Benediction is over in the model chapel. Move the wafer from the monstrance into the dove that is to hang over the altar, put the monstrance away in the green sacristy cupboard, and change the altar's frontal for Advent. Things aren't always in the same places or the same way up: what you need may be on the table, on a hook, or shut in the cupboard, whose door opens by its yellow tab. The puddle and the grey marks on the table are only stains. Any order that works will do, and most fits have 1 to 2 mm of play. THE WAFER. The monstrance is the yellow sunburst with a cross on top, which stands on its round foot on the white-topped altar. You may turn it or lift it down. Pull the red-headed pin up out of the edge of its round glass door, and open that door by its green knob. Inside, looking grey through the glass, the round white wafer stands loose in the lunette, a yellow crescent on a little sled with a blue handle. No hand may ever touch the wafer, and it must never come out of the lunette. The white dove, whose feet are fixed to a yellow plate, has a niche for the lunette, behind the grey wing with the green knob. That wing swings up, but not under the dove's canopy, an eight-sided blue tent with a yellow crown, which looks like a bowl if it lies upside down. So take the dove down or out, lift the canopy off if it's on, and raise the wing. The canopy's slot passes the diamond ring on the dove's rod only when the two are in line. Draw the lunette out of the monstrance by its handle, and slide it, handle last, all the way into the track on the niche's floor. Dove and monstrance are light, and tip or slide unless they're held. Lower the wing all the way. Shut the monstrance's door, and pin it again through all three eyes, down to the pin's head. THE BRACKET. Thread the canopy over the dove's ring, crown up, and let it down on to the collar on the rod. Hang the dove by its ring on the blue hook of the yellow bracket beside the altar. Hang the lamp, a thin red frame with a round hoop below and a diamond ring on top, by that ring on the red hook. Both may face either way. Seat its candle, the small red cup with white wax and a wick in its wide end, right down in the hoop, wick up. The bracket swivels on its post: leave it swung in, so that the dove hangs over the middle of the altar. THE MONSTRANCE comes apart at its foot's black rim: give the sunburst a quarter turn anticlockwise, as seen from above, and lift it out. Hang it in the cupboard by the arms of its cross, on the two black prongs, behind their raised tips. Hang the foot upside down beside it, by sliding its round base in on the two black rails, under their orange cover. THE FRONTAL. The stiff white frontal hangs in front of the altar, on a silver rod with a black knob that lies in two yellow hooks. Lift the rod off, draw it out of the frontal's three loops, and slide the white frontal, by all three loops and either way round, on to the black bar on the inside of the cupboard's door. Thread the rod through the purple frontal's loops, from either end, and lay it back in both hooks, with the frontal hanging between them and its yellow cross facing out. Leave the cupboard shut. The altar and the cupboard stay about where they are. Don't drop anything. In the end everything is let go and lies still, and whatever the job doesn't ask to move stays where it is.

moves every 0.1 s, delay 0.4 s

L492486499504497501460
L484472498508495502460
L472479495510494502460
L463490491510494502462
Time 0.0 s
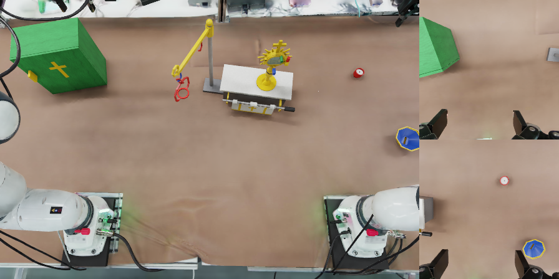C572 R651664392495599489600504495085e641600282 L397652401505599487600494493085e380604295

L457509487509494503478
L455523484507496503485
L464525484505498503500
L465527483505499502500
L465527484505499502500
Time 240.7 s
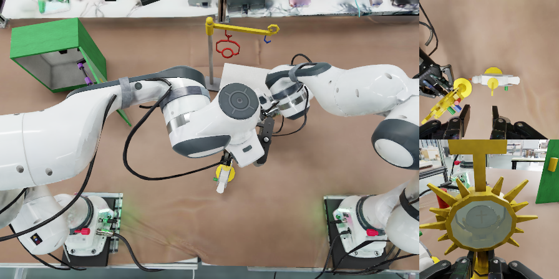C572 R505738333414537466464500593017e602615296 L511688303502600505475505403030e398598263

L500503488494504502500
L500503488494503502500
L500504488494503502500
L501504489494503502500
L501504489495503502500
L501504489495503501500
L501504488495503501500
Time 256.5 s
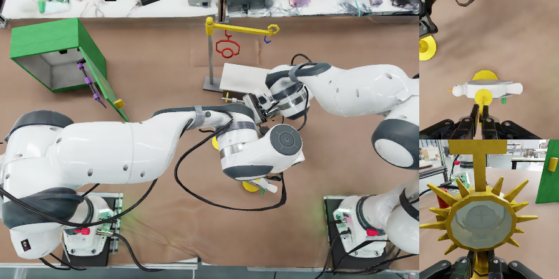C572 R505738333414537466464500593017e602615296 L537717289501600500590499456006e424612271

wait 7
L500502500
L500504500
L500507500
L501508500
L502509500
L502510500
L503508500
L503506500
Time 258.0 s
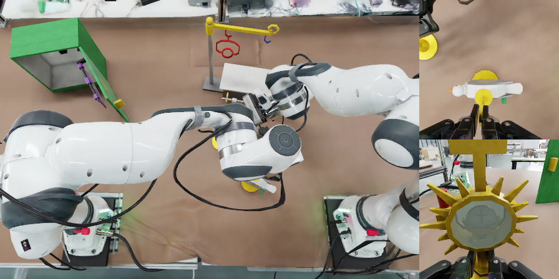C572 R505738333414537466464500593017e602615296 L536717289500600500590500456006e423612271

L504505501
L505504501
L505504501
L505504500
L505504500
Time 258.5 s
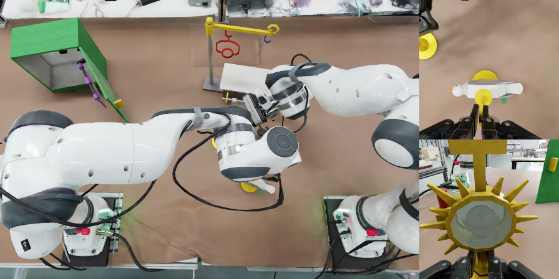C572 R505738333414537466464500593017e602615296 L535719289500600500590500456006e423612271

L505504500
L504504500
L504504500
L503503500
L503501500
L503501500
L503500500
L503500500
L503500500
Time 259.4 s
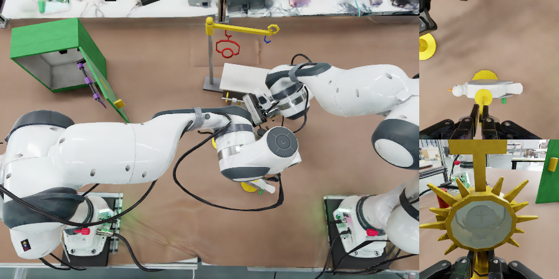C572 R505738333414537466464500593017e602615296 L536720289501600500590500456006e424612271

L503500500
L503500500
L503500500
L503500500
L503500500
L503500500
L503500500
L503500500
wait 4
L499500499500501501524
L499500499500501501524
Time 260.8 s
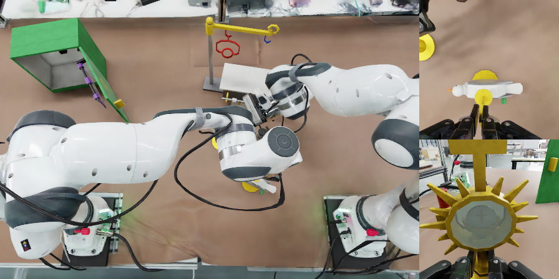C572 R505738333414537466464500593017e602615296 L537720289501600500590499456006e424612272

L499500499500500501524
L498501500500500501513
L496503500
L496503500
L495504500
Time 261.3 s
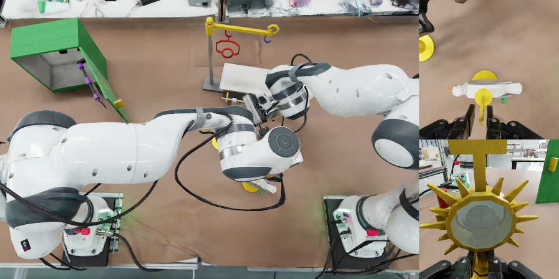C572 R505738333414537466464500593017e602615296 L537720289501600501590499456023e424612272

L495504500
L495504500
L495503500
L496503500
L496500500
L496496500
L496492500
L495489499
L494480499
L494472499
L493475498
L492481497
L492490496
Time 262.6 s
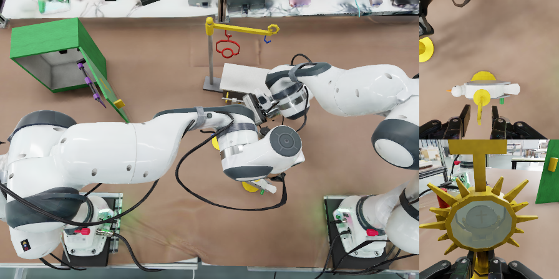C572 R505738333414537466464500593017e602615296 L538718289502600501590499456030e424612272

L491496496
L492499496
L492499496
L492499496
L492499496
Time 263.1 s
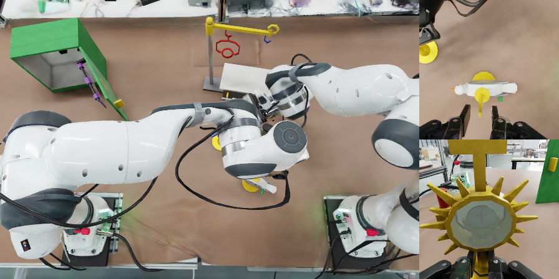C572 R505738333414537466464500593017e602615296 L539712290502600502590499456030e423611271

L492499496
L493498497
L494498497
L495498498
L496498498
L496498498
L496499498
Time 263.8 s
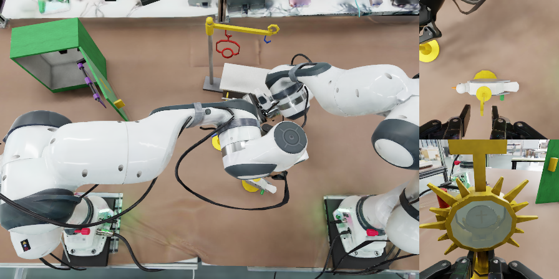C572 R505738333414537466464500593017e602615296 L538712289500600501590500456030e423611271

L496499498
L496499498
L496499498
L496499498
L496499498
L496499498
L497500498
L498500498
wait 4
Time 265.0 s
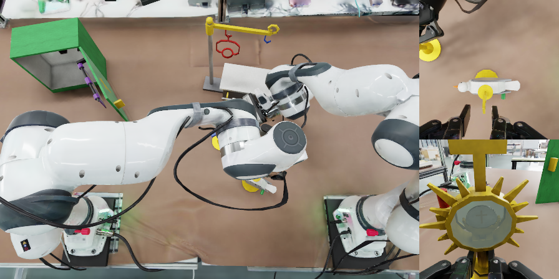C572 R505738333414537466464500593017e602615296 L537711289500600501590501456030e423611271

hold
hold
hold
R500497500
R500494500
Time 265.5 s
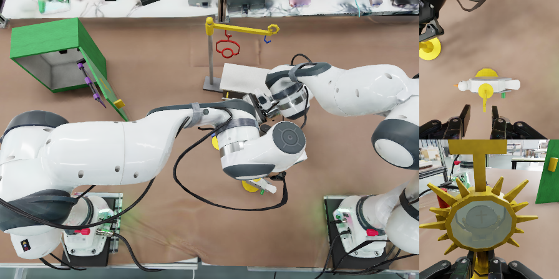C572 R505738333414537466464500593017e601616296 L536711289500600501590500456030e422611270

R499493499500497500490
R499493497500494500490
R498493495500490500490
R497494494500487500490
R496494494499486500490
R495494496498486500490
R495494496498486500490
R495494496498486500490
R496494496498486500490
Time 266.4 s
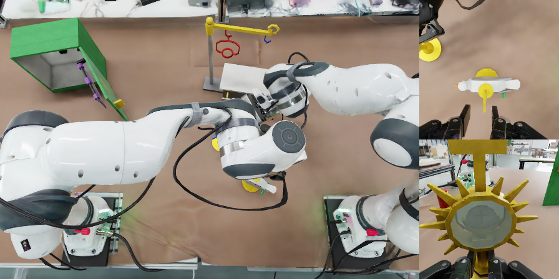C572 R505737331417538460456499590017e601616297 L536711289500600501590500456030e422611271

R496494496498486499490
R496494496498486499490
R496494496498485499490
R496495496498485499490
R497495496499485499490
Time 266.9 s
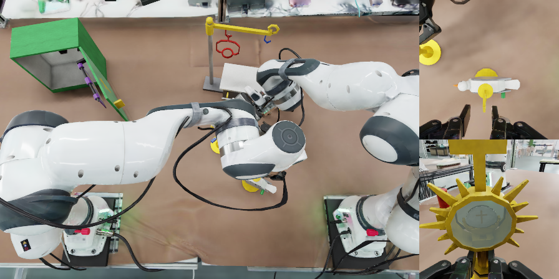C572 R504738329424537447443499582017e598620300 L536711289500600501590500456030e422611271

R497495497499486499490
R497496497499486499490
R498497498498490499490
R499498500498493498490
R500500501499495498490
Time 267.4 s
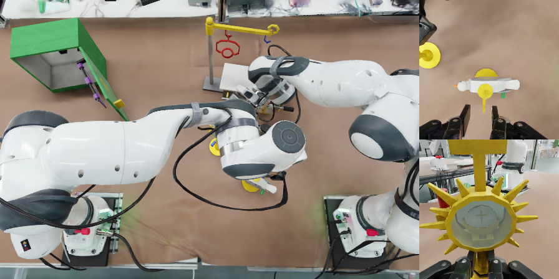C572 R503738327432537436431499573017e596624302 L536711289500600501590500456030e422611271

R502501501499496498490
R502501501500497498490
R502501501500498498490
R502501501500498498490
R502501501500498498490
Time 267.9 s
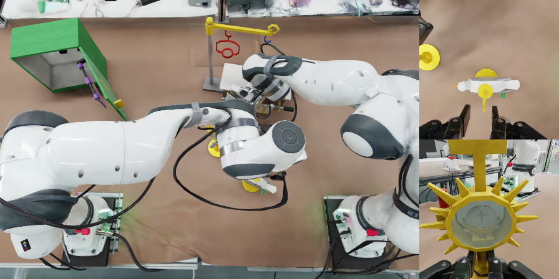C572 R501738326439536430424499565017e593627304 L536711289500600501590500456030e422611271

R502501501500498498490
R502501501500498498490
R502501501500498498490
R502501501500498498490
R502501501
R501501501
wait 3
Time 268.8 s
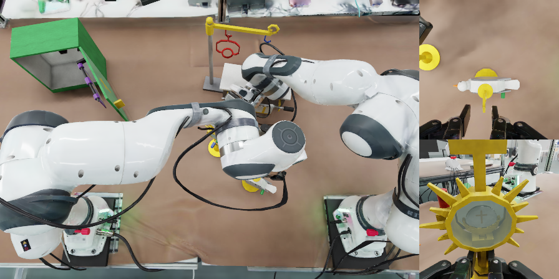C572 R502738326440537429423500564017e593628305 L536711289500600501590500456030e422611271

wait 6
L500489498500501501500
L499478496
L497477489500507504500
L493478483500511507500
L490485475501517510500
L489493472502520513500
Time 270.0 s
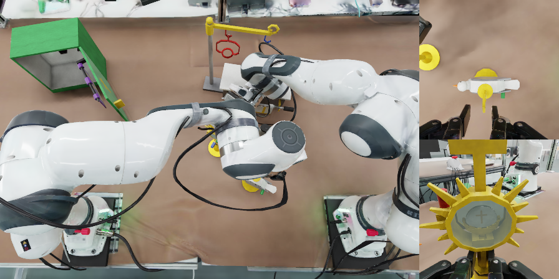C572 R502738326441537428423500564017e593628305 L537711289501600501590500456030e422611271

L489499471503522514500
L492504472504524515500
L494506474504524515500
L495507475504524515500
L495506476504524514500
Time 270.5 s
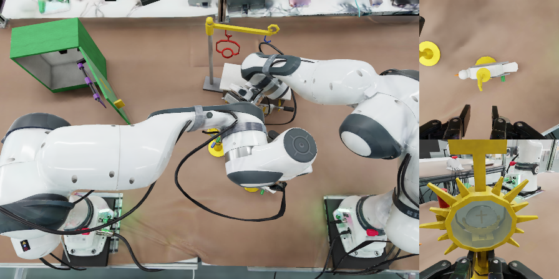C572 R502738326441537428423500564017e593628305 L534706280493600499581506441030e423611269

L495505477505524514500
L495504477505524514500
L495503477505524514500
L495502476505524514500
L496502476505524514500
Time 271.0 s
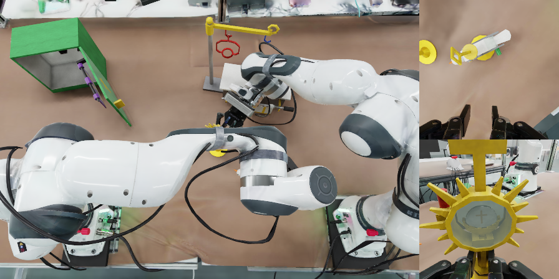C572 R502738326441537428423500564017e593628305 L530710267477597505557518420030e430616266

L496502477505524514500
L496503477505524514500
L496503477505524514500
L496503476505524514500
L497502476505524513500
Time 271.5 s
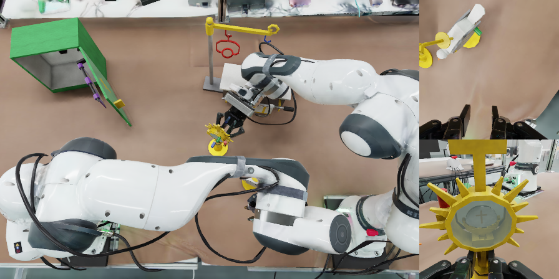C572 R502738326441537428423500564017e593628305 L526712256464592515526526407030e437622261

L498502477505524513500
L499501479506523513500
L500500482506522512500
L502499489505516509500
L503499491505515508500
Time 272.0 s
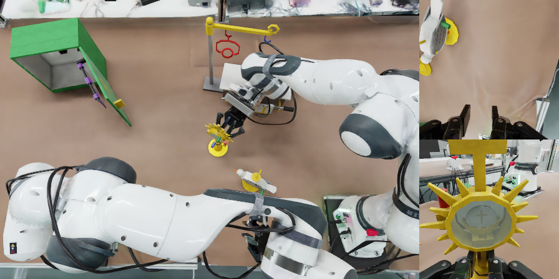C572 R502738326441537428423500564017e593628305 L522715244456585529491528404030e443630253

L504497495505514507500
L504496496505513507500
L504496495505513507500
L505497495505513507500
L505497495505513507500
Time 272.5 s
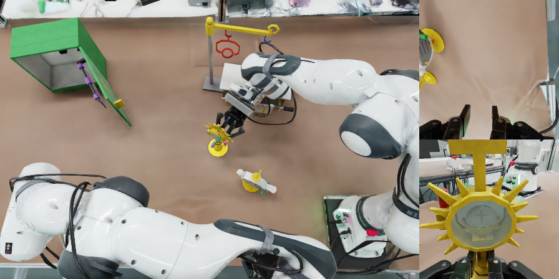C572 R502738326441537428423500564017e593628305 L521718236454579541464526410030e446637245

L505497498505510505500
L506496499505510504500
L507496501505511505500
L506494502505508503500
L505493502505505502500
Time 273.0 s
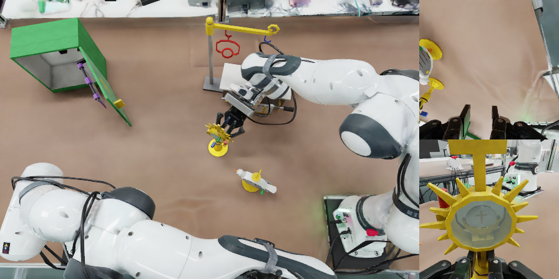C572 R502738326441537428423500564017e593628305 L521719233455574549447522418030e448642241

L504492503505502500500
L504491504505501500500
L504491505505501500500
L503491505505501500500
L503492504505501499500
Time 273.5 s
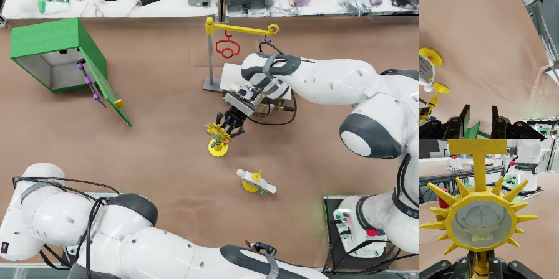C572 R502738326441537428423500564017e593628305 L521721232456572554439520424030e449645238

L503492504505501499500
L503492504505501499500
L503492504505501499500
L503492504505501499500
L503492504505501499500
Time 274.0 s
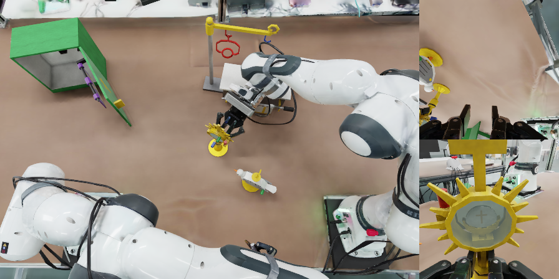C572 R502738326441537428423500564017e593628305 L522721232456572554438519424030e449645238

L502493503505500499500
L502495501503500500500
L501498500
hold
hold
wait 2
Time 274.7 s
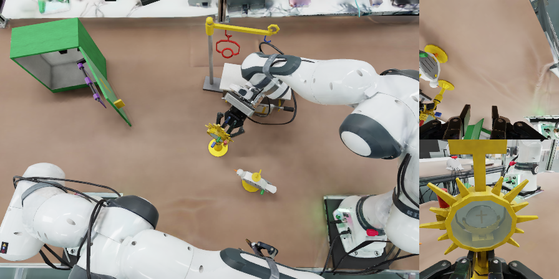C572 R502738326441537428423500564017e593628305 L522719233457570557438522425030e449645237

hold
hold
hold
L502501499501504502500
L503502498501508504500
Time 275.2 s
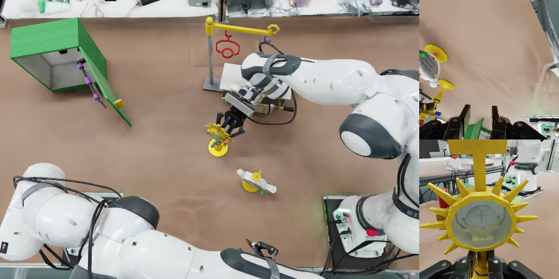C572 R502738326441537428423500564017e593628305 L522719233457570557438522425030e449646237

L504504498501511506500
L505506498501512507500
L506506499501513507500
L507506501500513507500
L511506505500516509500
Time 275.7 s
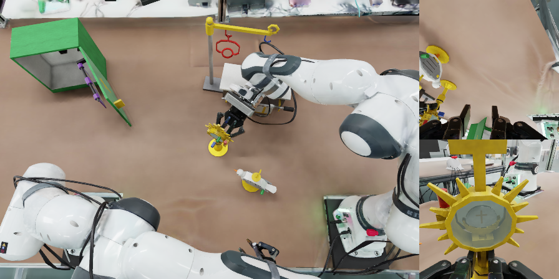C572 R502738326441537428423500564017e593628305 L523719233458569559434521428030e449647236

L515507509500519511500
L519509513500522512500
L521512515500523512500
L522514517500523512500
L521514519500524512500
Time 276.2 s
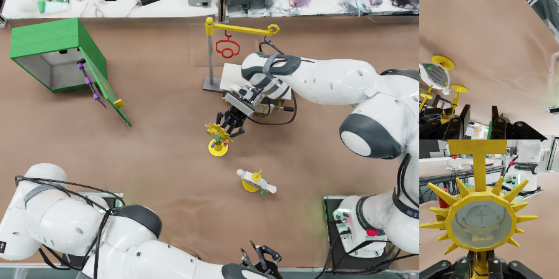C572 R502738326441537428423500564017e593628305 L525721233462564567420515441030e450651232

L519515521500524513500
L516515522501525513500
L513515524500525514500
L510515526500526514500
L506513529500526514500
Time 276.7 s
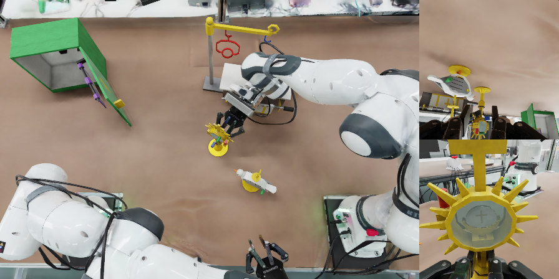C572 R502738326441537428423500564017e593628305 L533724238472558577406501466030e450654231

L503511530500526514500
L498510529500526514500
L495511528500525514500
L492511526500524513500
L490512525499523512500
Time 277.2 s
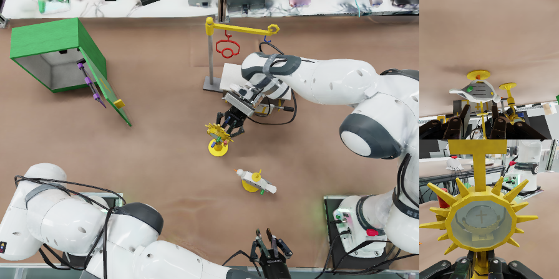C572 R502738326441537428423500564017e593628305 L540731245487553584401485495030e450651234

L490512524499521512500
L489511524499520511500
L489511524499517510500
L488512523498514508500
L487510520498511506500
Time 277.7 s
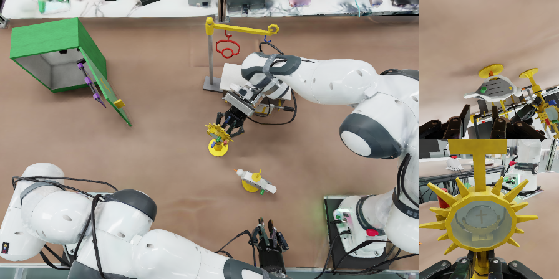C572 R502738326441537428423500564017e593628305 L544735253502551586406471519030e449643240

L487509518498508504500
L488507516498505503500
L488506514498503502500
L489506513498503502500
L489506512497502501500
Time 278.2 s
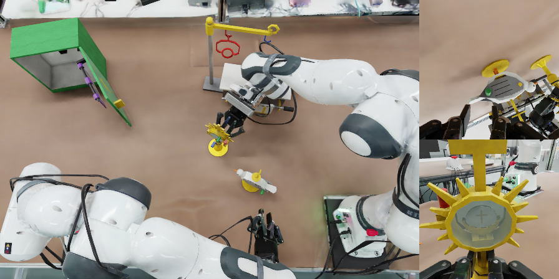C572 R502738326441537428423500564017e593628305 L545740260513551585416460536030e447638246

L490507512497502501500
L489507512497502501500
L489506510497502501500
L488505507497502501500
L488504505497502501500
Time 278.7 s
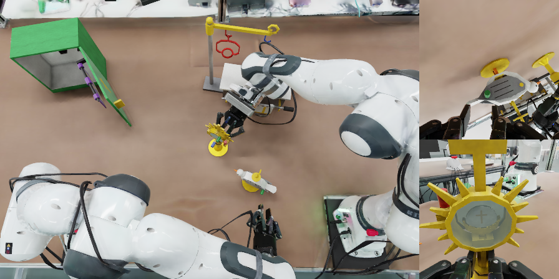C572 R502738326441537428423500564017e593628305 L545742264514550585417459538030e447638247

L488503504498502501500
L488503504498502501500
L488503504498502501500
L488503504497502501500
L488503504497502501500
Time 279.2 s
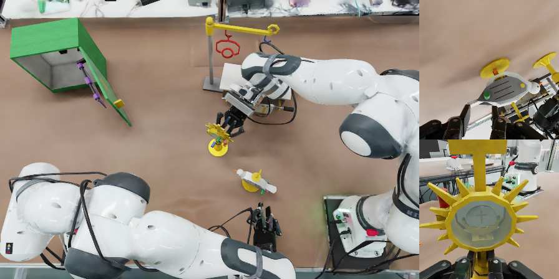C572 R502738326441537428423500564017e593628305 L545743266514551585417459538030e447638248

L488503504
L487503504
L487504503
L487504503
L488504503
L488504503
L488504503
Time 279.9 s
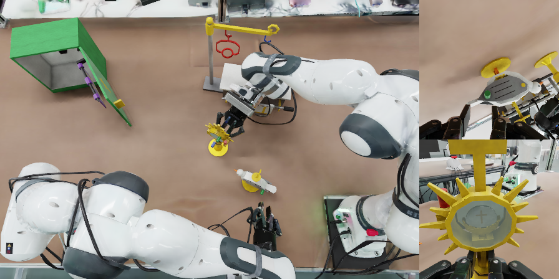C572 R502738326441537428423500564017e593628305 L545742266515551584417460539030e447637248

L488504503
L489505502
L490504502
L492503501
L493503501
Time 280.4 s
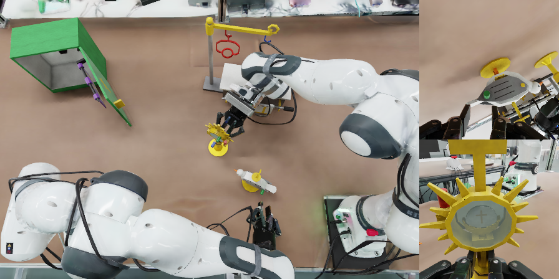C572 R502738326441537428423500564017e593628305 L545742266515552584418460540030e446636249

L493503501
L493503501
L494503501
L495502501
L496502501
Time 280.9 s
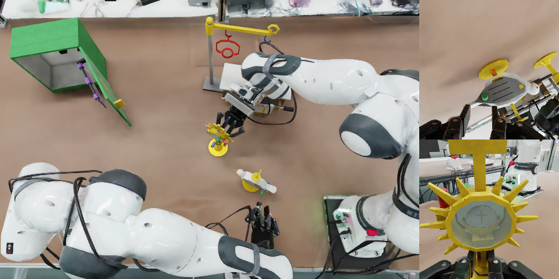C572 R502738326441537428423500564017e593628305 L544743266516552584418459541030e446635249

L496502501
L496502501
L496502500
L496502500
L496502500
L496501500
L496501500
L497501500
L497501500
L498501500
L498501500
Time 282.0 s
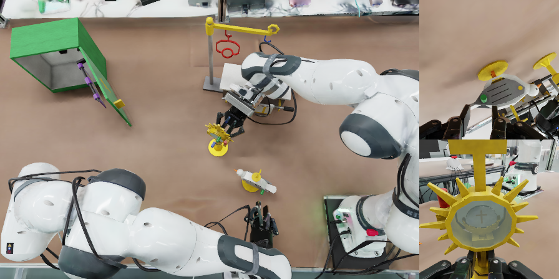C572 R502738326441537428423500564017e593628305 L543743266516552584418459541030e446635249

L498501500
L498501500
L498501500
L498501500
L498501500
L498501500
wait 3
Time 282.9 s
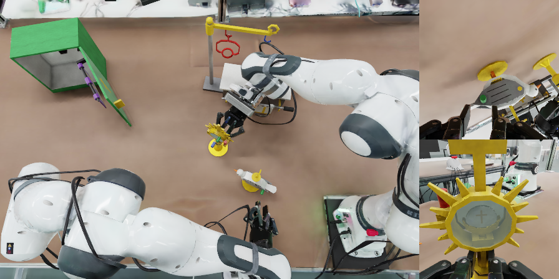C572 R502738326441537428423500564017e593628305 L543743267516553584418459541030e446634249

hold
L501505507500499501500
L503510515
L504514521501499502500
L505517522
L506516517
L507516512
L508513509
L510511508
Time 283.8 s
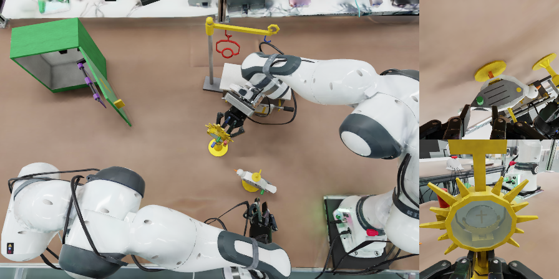C572 R502738326441537428423500564017e593628305 L542744271514553584418459540030e446634250

L510509506
L511508506502502501500
L511509507502502501500
L511510508502502500500
L512510508502502500500
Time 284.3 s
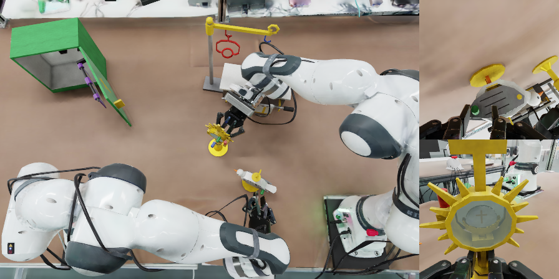C572 R502738326441537428423500564017e593628305 L542748276512553584418459539030e447636252

L511509507
L511509505
L510508503
L510507502
L510507502
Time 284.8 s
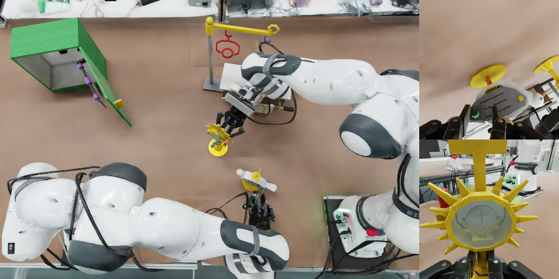C572 R502738326441537428423500564017e593628305 L542749278513553584418459539030e447636253

L510507502
L510507502
L510507502
L510507502
L508505501
L506502500
L505499499
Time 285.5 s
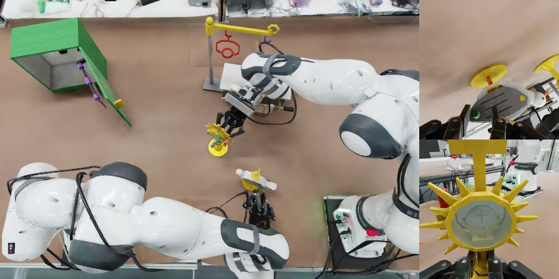C572 R502738326441537428423500564017e593628305 L542749279513553584418458539030e447637253

L504497498
L503496498
L503496498
L502497498
L502497498
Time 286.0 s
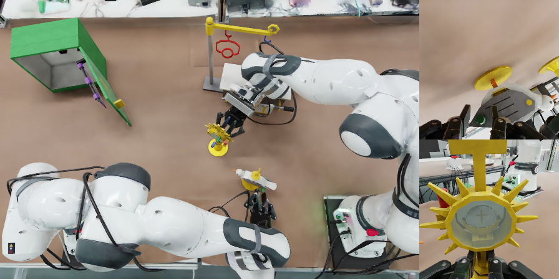C572 R502738326441537428423500564017e593628305 L544752279514552584418458539030e449639253

L502497498
L502497498
L502497498
L502497498
L502497498
L501498498
L500499499
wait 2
L499499499501500501470
L499499499501500501470
